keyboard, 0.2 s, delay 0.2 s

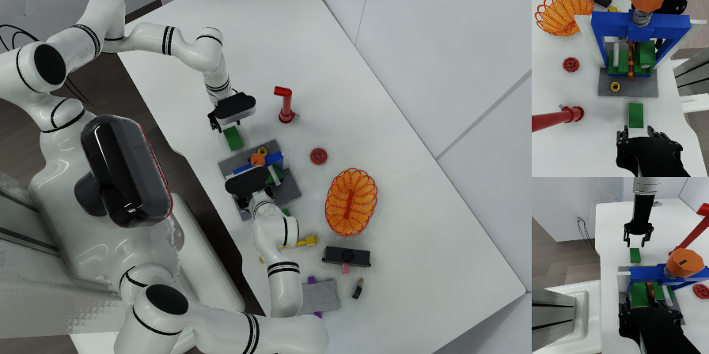R -46 1278 316, -20 87 46, 92 0 40, 46. L -110 1301 508, 6 99 -14, -92 0 -40, 46. Camera 1347, -1 96 27, 100 1 0

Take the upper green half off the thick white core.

R> x46
